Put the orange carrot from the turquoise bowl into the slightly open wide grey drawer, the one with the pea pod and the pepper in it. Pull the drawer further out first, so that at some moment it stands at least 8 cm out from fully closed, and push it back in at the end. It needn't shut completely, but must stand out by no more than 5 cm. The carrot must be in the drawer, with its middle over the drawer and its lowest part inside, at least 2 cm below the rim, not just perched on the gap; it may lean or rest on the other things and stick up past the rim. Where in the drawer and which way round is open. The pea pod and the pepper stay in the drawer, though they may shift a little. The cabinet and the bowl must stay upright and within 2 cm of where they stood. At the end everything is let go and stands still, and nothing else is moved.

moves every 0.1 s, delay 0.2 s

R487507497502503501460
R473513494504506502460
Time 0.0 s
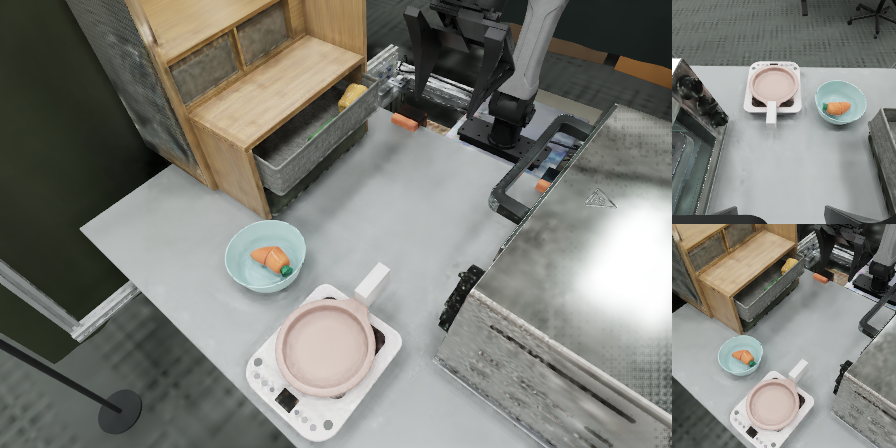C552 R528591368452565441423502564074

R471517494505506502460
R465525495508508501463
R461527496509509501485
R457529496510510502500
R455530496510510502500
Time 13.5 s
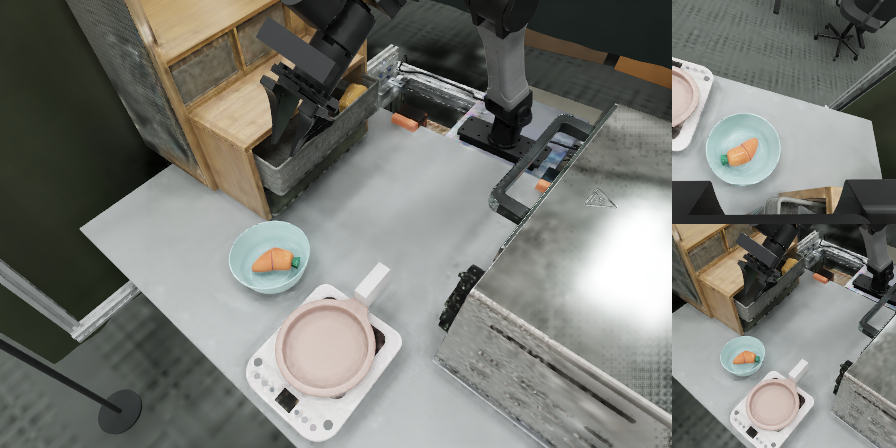C552 R474603367439564453423468556029

R516493520496504499500
R515495516497503499500
R514498514497502499500
R514501515497502499500
R512498514497502500500
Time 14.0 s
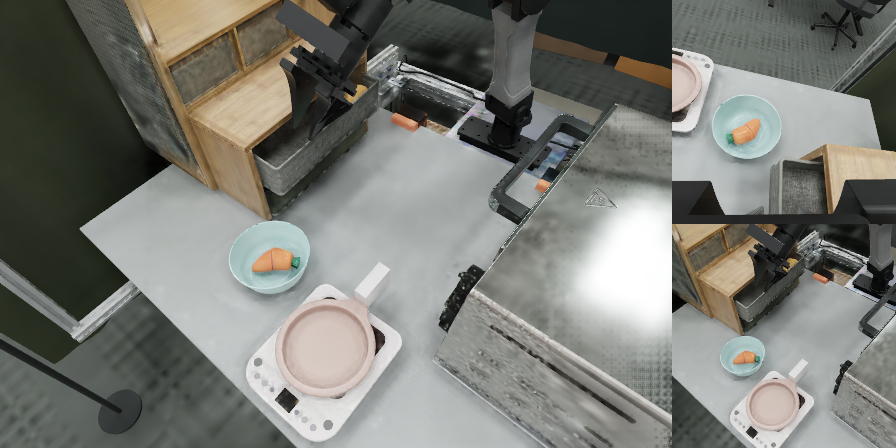C552 R480604375439566455425472560029

R512496513497501500500
R512496512497501501500
R511497512
R511498512498501500500
R510496510
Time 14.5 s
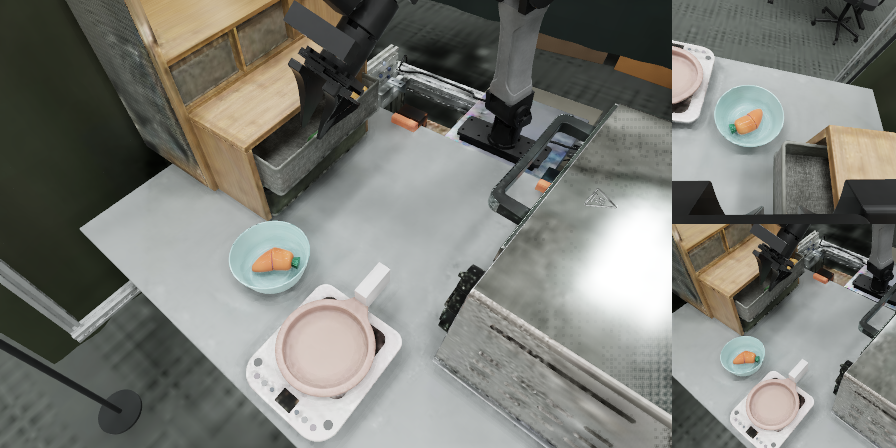C552 R482606378440566455426474562029

R508495508
R508495507
R508495507
R508495507
R507495507
R505494505
R503497503
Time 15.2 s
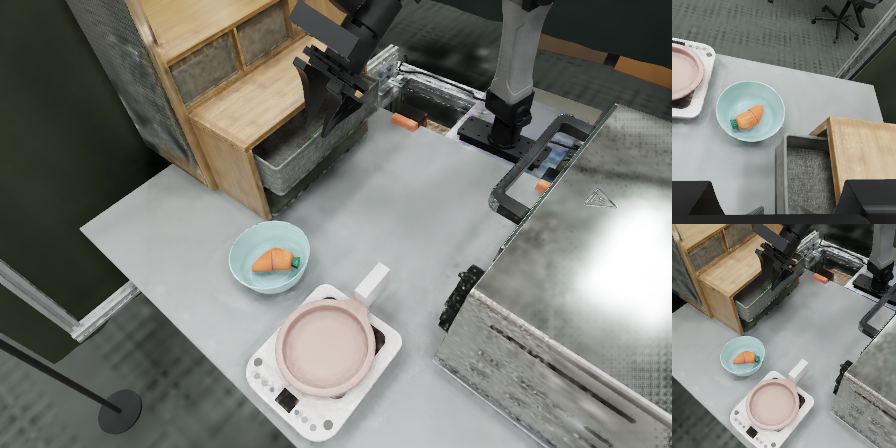C552 R484606380440566455426475563029

R502501501
R500503500
hold
hold
hold
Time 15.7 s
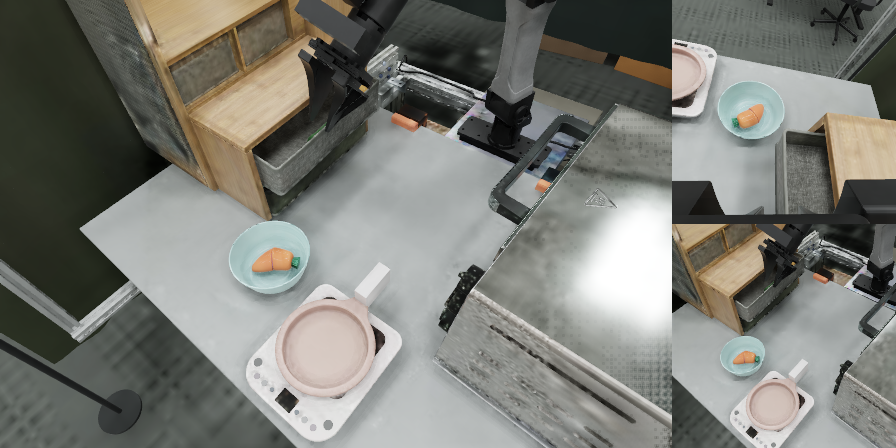C552 R485605381440565454426476563029

R495512499501501498500
R490523498503501495500
R489533498505501492500
R487540496506500491500
R492535493505500492500
R499526492504500494500
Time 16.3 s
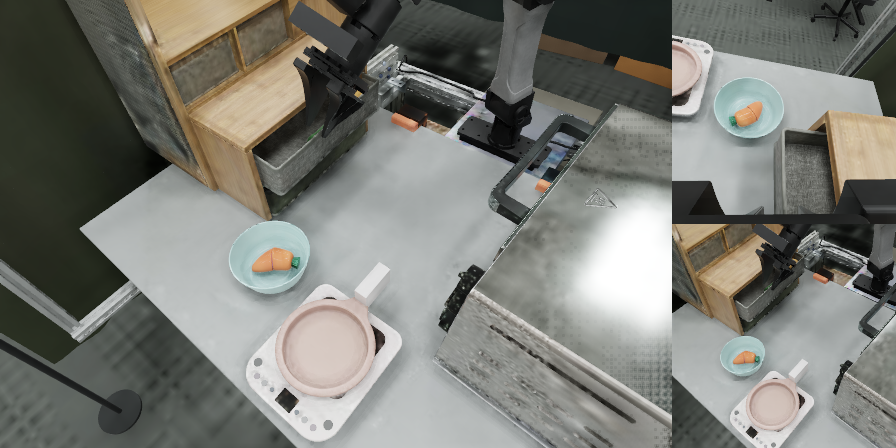C552 R483611380442569456426477563029

R508516487502500496500
R514514485502500497500
R515512483502500497500
R516508485
R515504487
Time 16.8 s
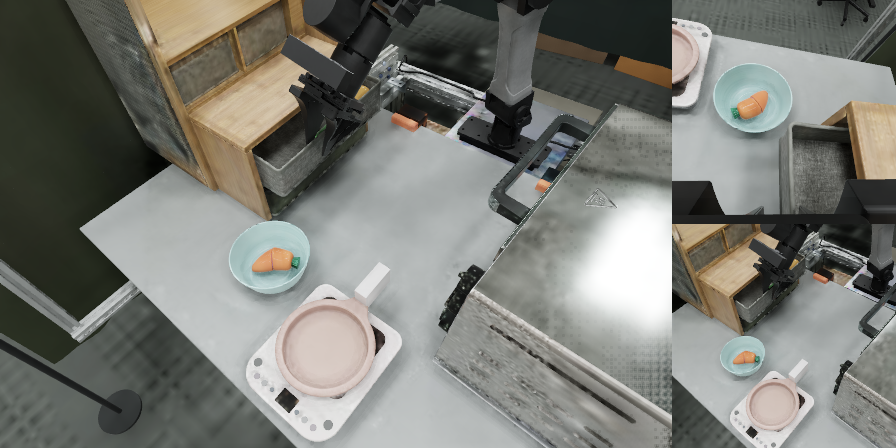C552 R484617377445572458425479563030

R514503489
R513501490
R512501491
R512501491
R512501491
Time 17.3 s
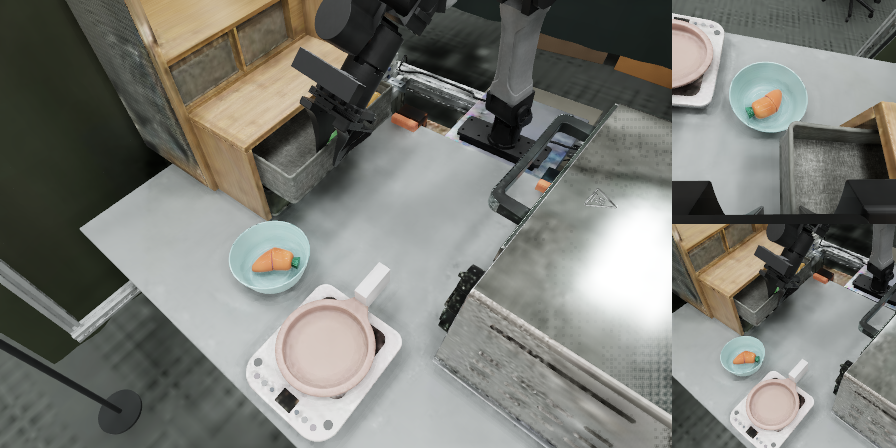C552 R488617374446573459425480563030

R510501492
R508501494
R506501496
R505500496
R505500496
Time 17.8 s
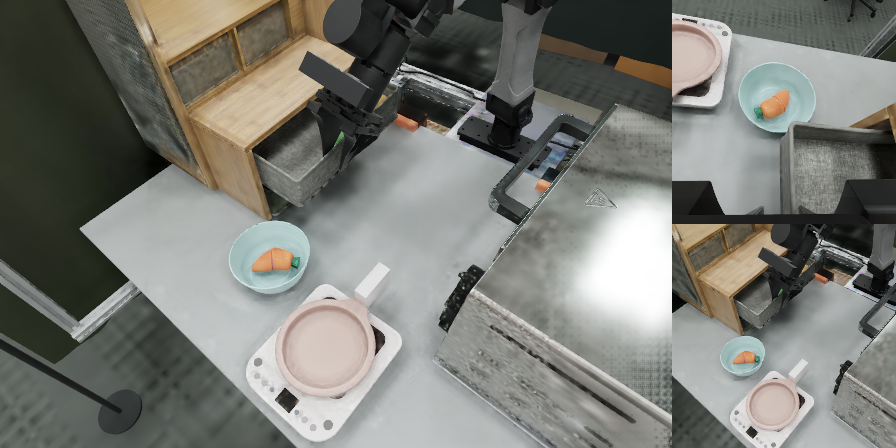C552 R490618372446573458425481563030

R505499496
R504499497
R503499498
hold
hold
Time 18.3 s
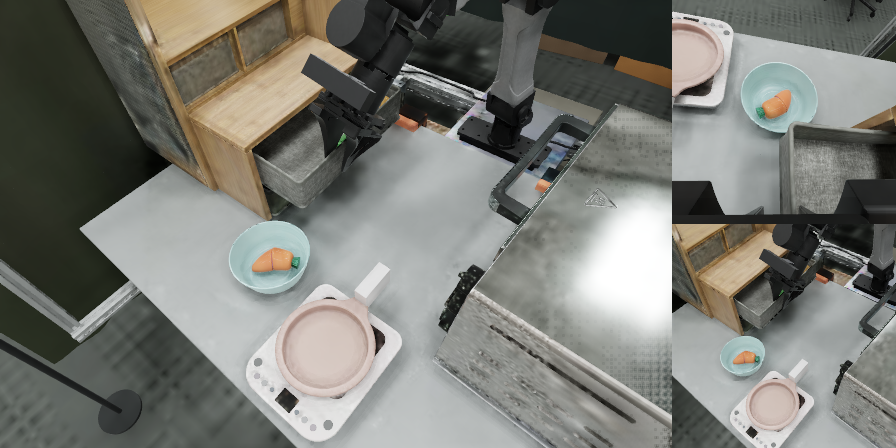C552 R491618371446573459425480563030

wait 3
R504484504498500504500
R508468507495500507500
R509459508493500509500
R508458506493500509500
R501473498495503506500
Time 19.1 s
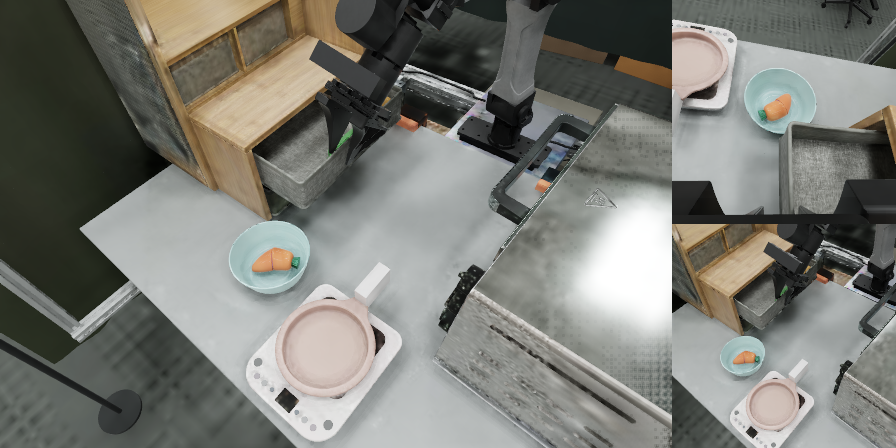C552 R493612372443570456426479563030

R493485490496506503500
R485488480495511503500
R478485474494515503500
R472489467492520503500
R468492465491523503500
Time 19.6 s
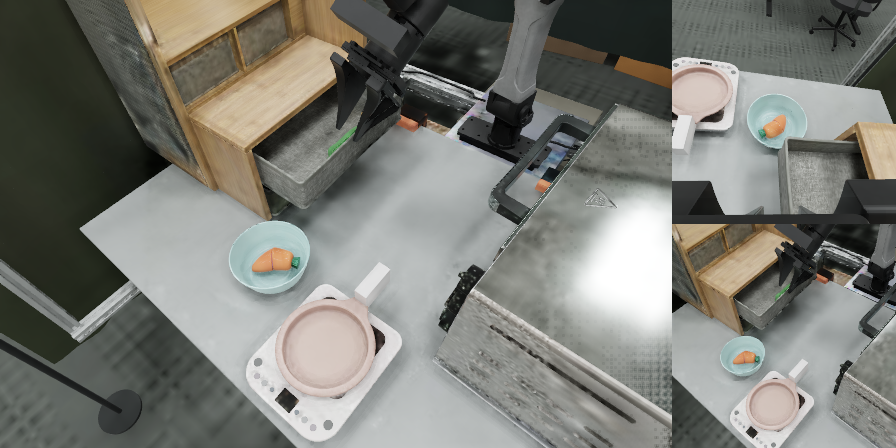C552 R495601370436562454430478568030

R472496476493520502500
R470498476493522502516
R467498473492524503516
R473500478494519502506
R473512480494521500500
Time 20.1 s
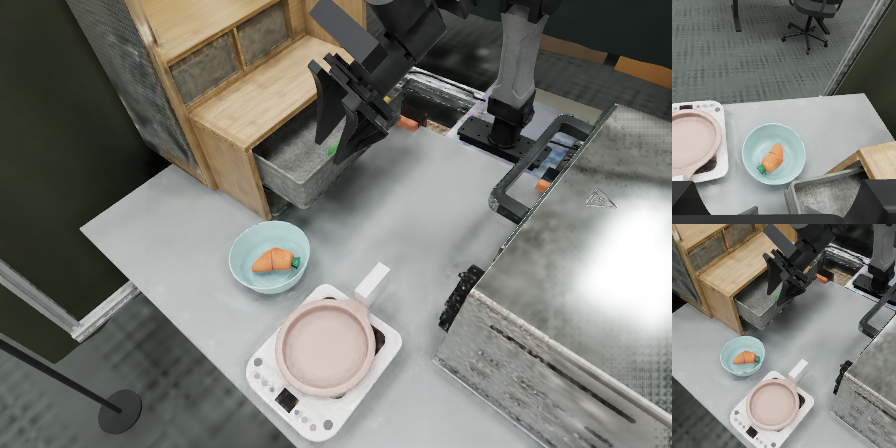C552 R488598357426556463446484583043

R469517480493524500500
R472513483494520501500
R473523485495520499500
R471528486494521499500
R472523488493519500500
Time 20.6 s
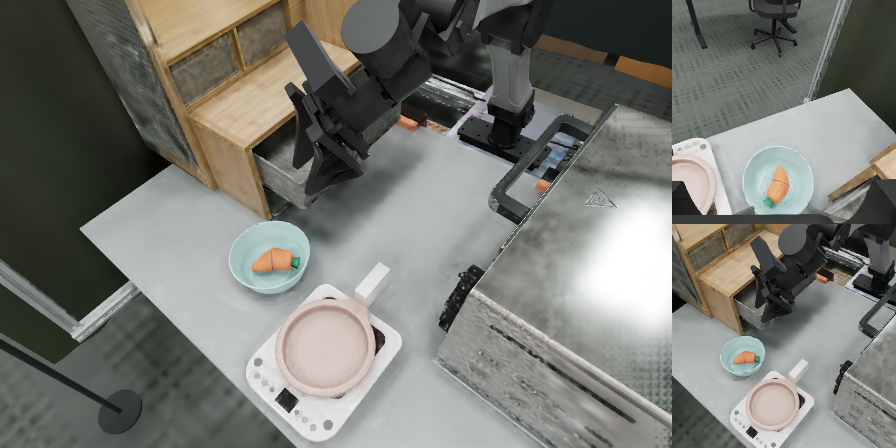C552 R480601348419554477467490594045

R473532492494519499500
R472534494494519499500
R471535496494518499500
R477528498496514500500
R479526502496512500500
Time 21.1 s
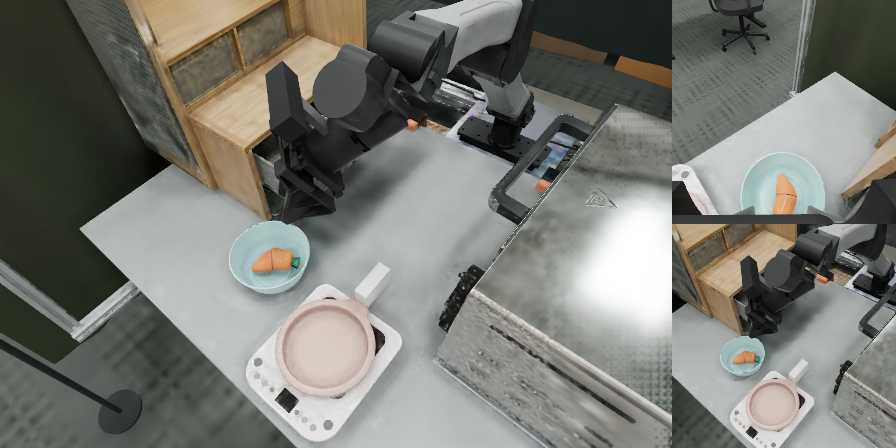C552 R472612343417555492489498599045

R479521506496511500500
R478521507497510500500
R477524507498509499500
R477524507499508499500
R480521506499507499500
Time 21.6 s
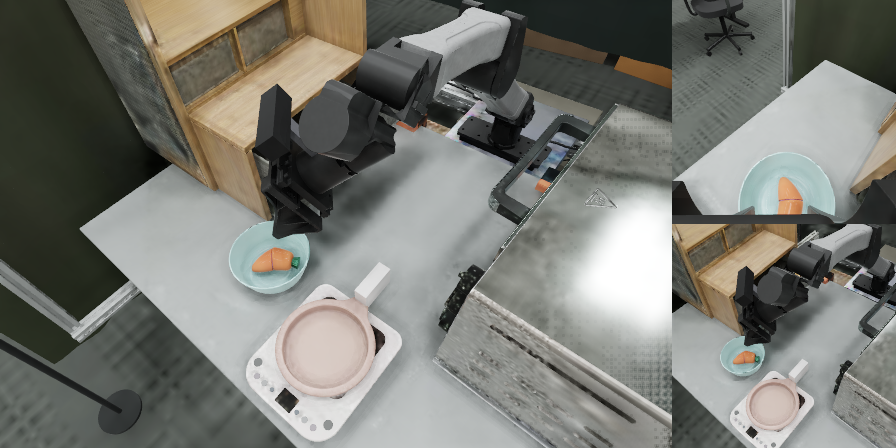C552 R469617343417555498498502600045

R482518506499507500500
R482517506499507500500
R482518506499506500500
R482518507500506500500
R484517507501505500500
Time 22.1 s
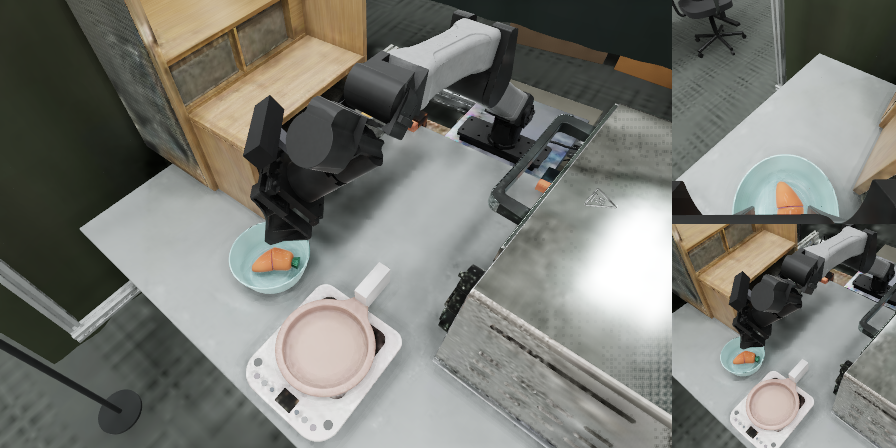C552 R466620344417556501504505600045

R486517506501504500500
R487516505501504500500
R488517505502503499500
R488516506502503499500
R488516506502503499500
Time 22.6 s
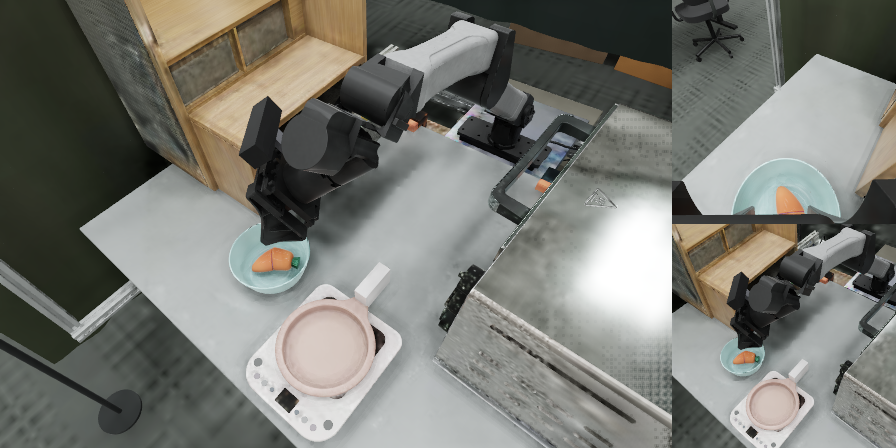C552 R465621344417556501506506600045

R490513505502503499500
R493507503
R497500500
R499495499
R500495499
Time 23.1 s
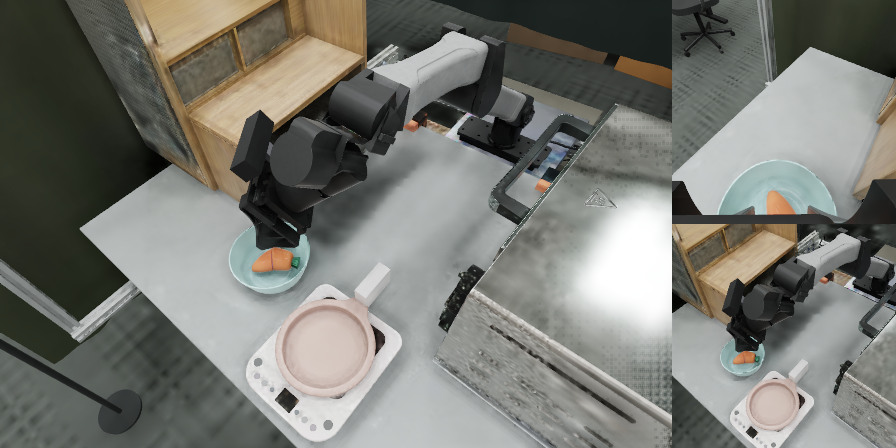C552 R462626346418557506509503600045

hold
R501502500
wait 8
R500516498501499497500
R499528497503499495500
R499533497503499494500
R499535497503499494500
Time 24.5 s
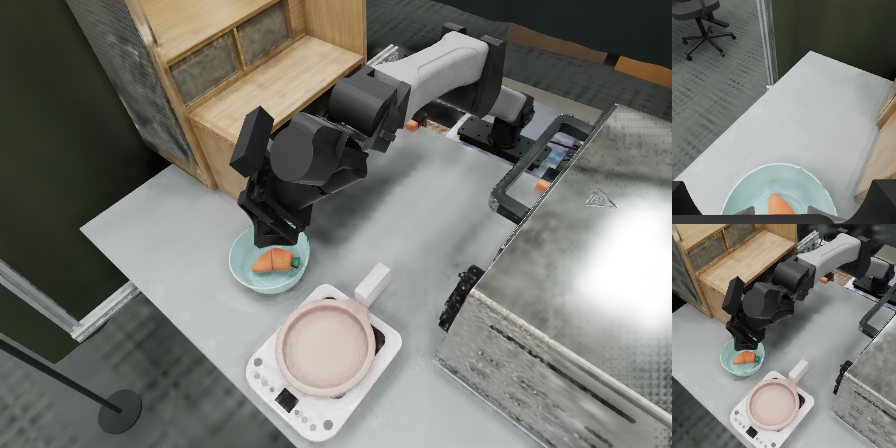C552 R462626346418557505509504600045

R500530497503499494500
R499526498502499495500
R498521497501499496500
R498512497
R498507497
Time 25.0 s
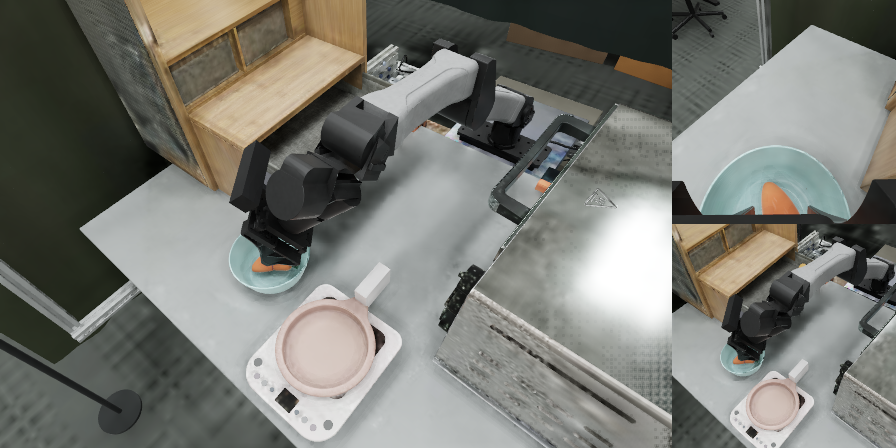C552 R462638346422562509509497600045

R498507497499499499500
R499510499
R500512499500499498500
R500515499501499497500
R500509499
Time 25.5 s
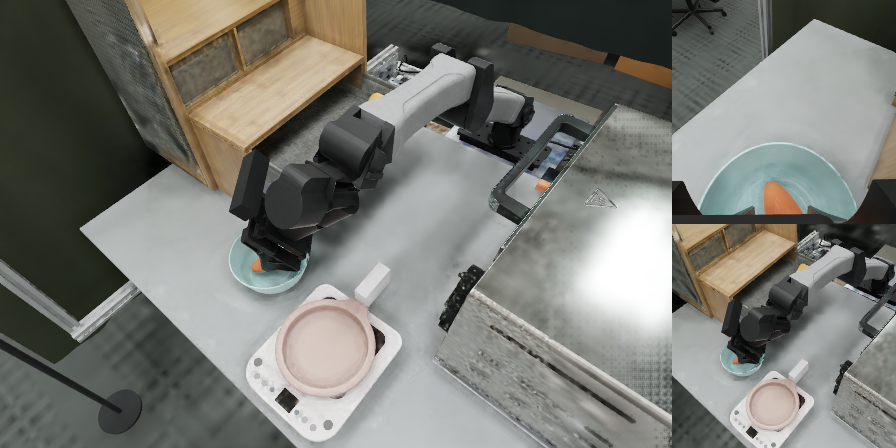C552 R461641345422562509509497600045

R499505499
R498502498
R498500498
R498500498
R498500498
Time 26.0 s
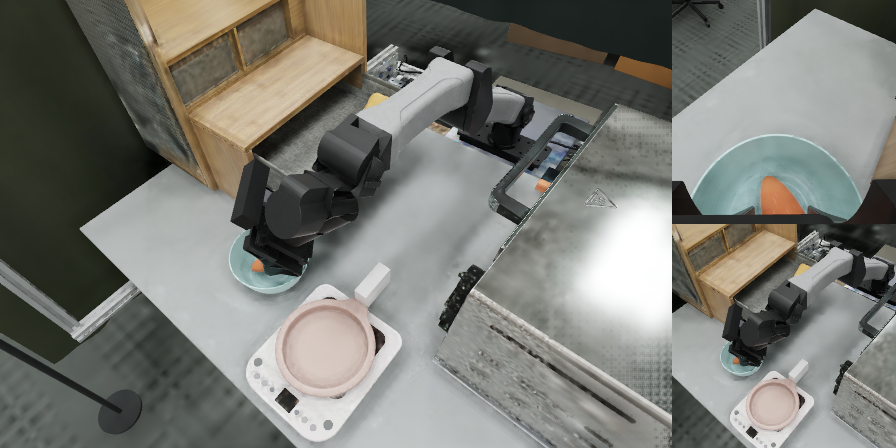C552 R462643346424564510509494599045

R498500498
R498499498
R498499498
hold
hold
hold
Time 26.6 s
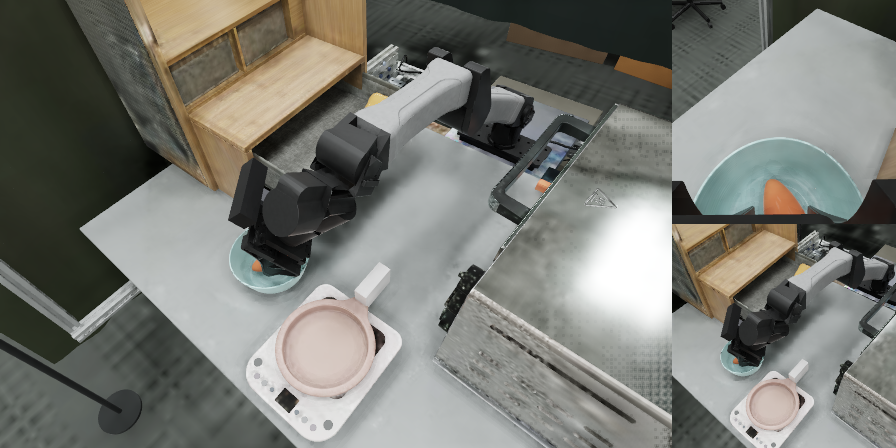C552 R461643345424564509508496600045

hold
R501500501501500500460
R501500501501500500460
R501500501500500500467
R501500501500500500469
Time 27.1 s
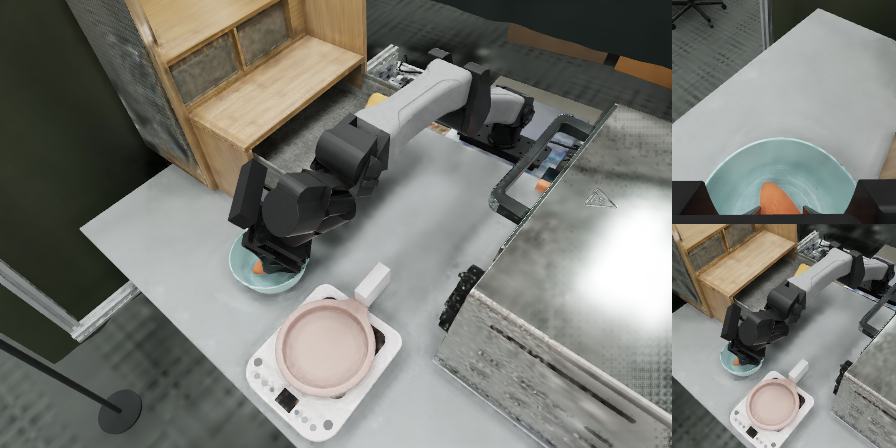C552 R461643345424564509508496600032

R501500501501500500469
R501500501501500500470
R501488501499500502490
R501475501497500503490
R503459503495500505490
R503443503492500508490
R505425505490500510490
R506414506488500512490
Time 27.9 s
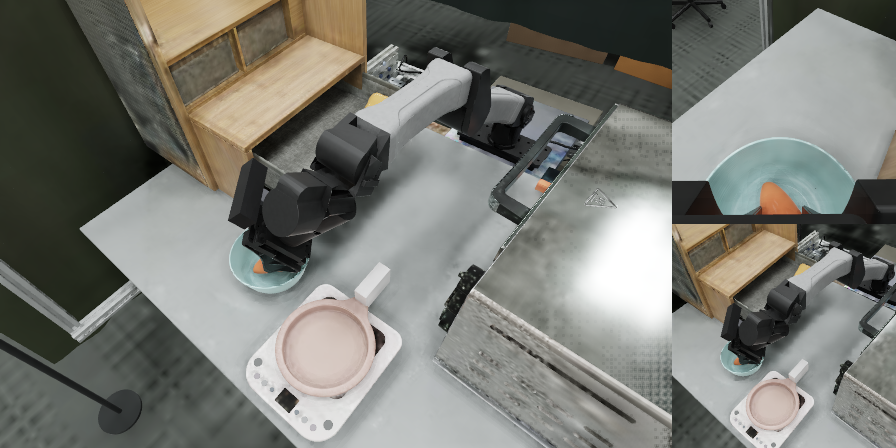C552 R461643345423564509508497600031

R508413507487500512490
R509416509488500512490
R507438507491500509490
R505458505494500506490
R503473503496500504490
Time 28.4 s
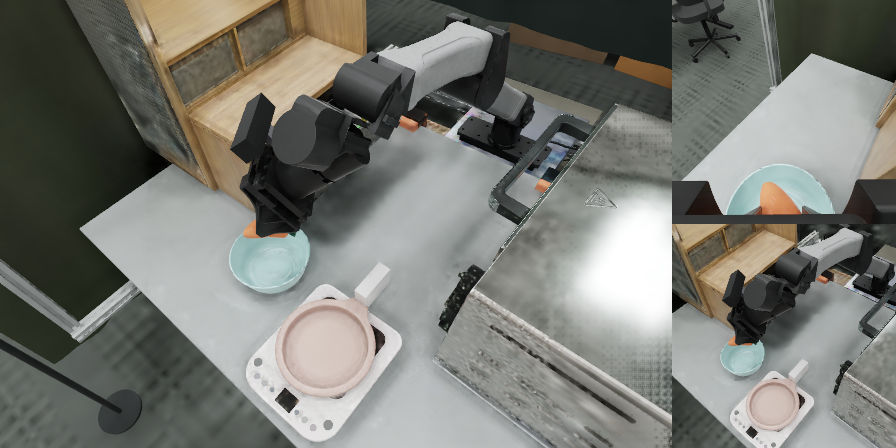C552 R463619347417556502508508599031

R503478502497500503490
R502478502496500504490
R501478501496500504490
R502482502497500503490
R503485503
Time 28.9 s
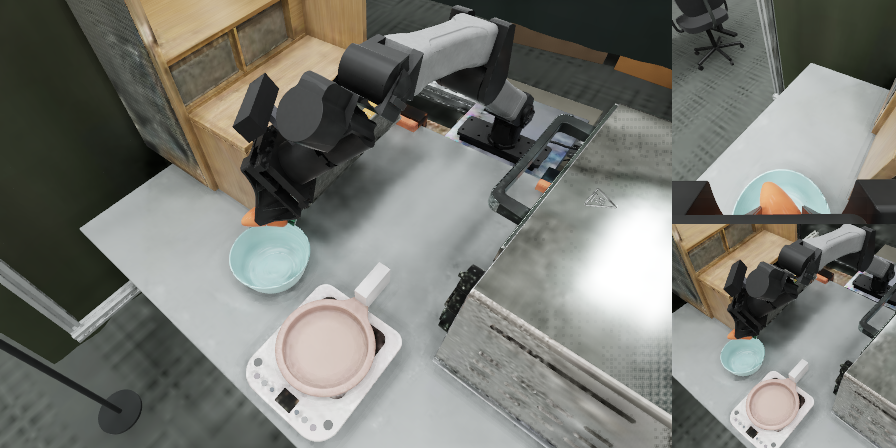C552 R463615347415553500508512599031

R502488502
R502492501
R501497500
hold
hold
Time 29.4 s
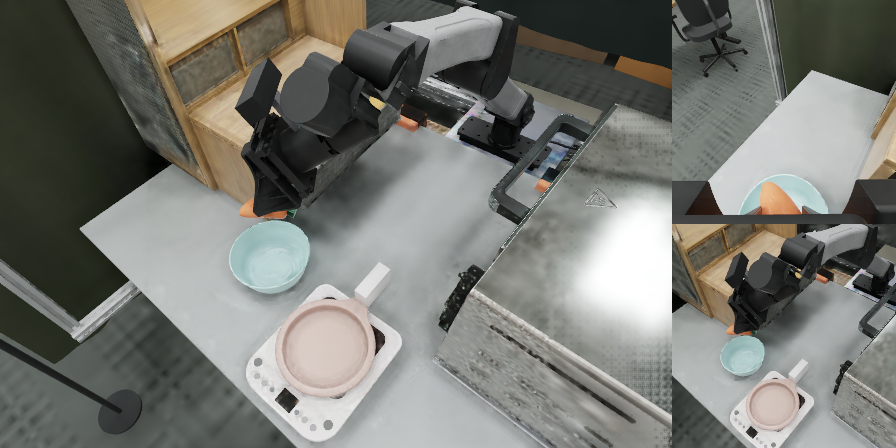C552 R464611348415552500508513599031

hold
hold
hold
R500502500
R500502500
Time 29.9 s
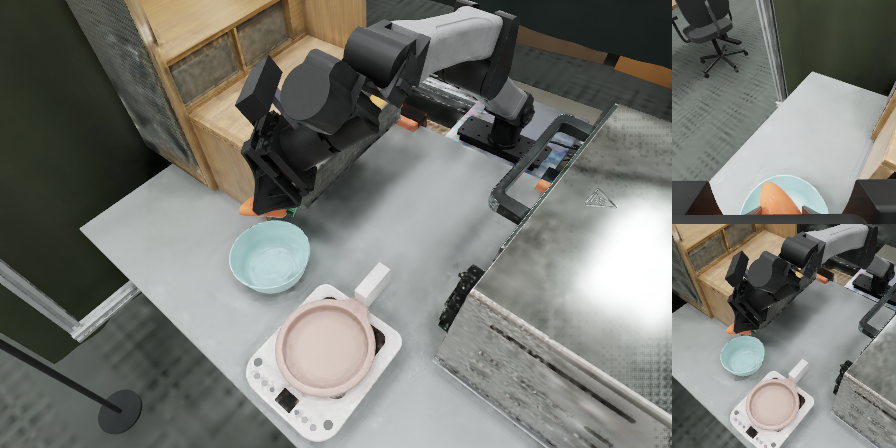C552 R464610348414552499507514599031

R503492506503494500490
R505482512506488499490
R509473520509482499490
R510469526511479499490
R511475529513477498490
R513484527514476497490
R514498526516476494490
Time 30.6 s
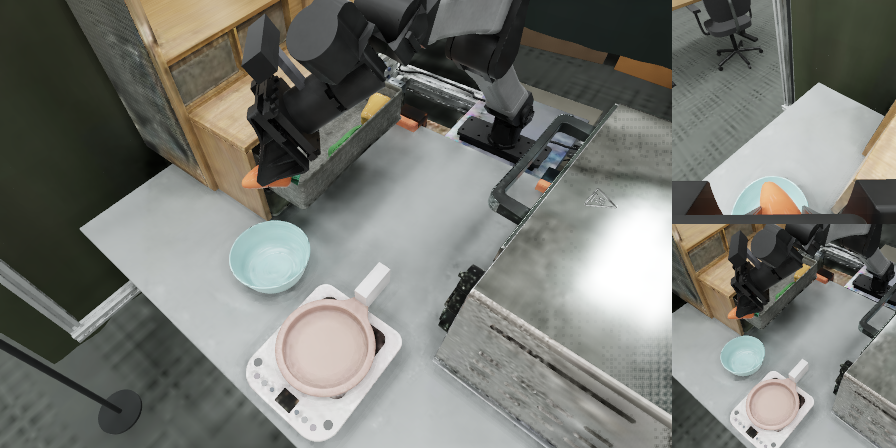C552 R466599354415551489492508599031

R514507524516476492490
R513513522515477491490
R512516521515479491490
R512519519514480491490
R510522517513482491490
